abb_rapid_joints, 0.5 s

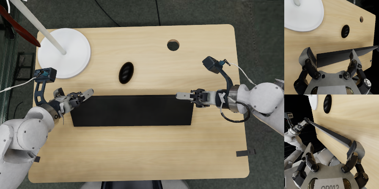R joints -152 55 101 -90 82 -30 31, 442 -162 133, 16 76 -62, 4 -64 -77, 112. L joints 82 -53 -67 -109 25 28 -49, 470 191 113, 59 -35 -72, -1 -90 43, 112. Camera 313 -27 873, 19 1 -98, -1 -100 -1
T_ROB_R: MoveAbsJ [-152.3,55.2,101.0,-90.4,82.3,-29.9,31.2], vmax, fine, tool0;
T_ROB_R: g_MoveTo 112.4;
T_ROB_L: MoveAbsJ [82.1,-53.0,-66.8,-108.7,25.0,27.9,-48.7], vmax, fine, tool0;
T_ROB_L: g_MoveTo 112.4;

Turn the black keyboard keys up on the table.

T_ROB_R: MoveAbsJ [-144.9,51.4,97.7,-101.8,62.2,-34.4,7.5], vmax, fine, tool0;
T_ROB_R: g_MoveTo 110.1;
T_ROB_L: MoveAbsJ [91.8,-53.0,-69.6,-115.1,29.9,19.3,-30.9], vmax, fine, tool0;
T_ROB_L: g_MoveTo 110.0;
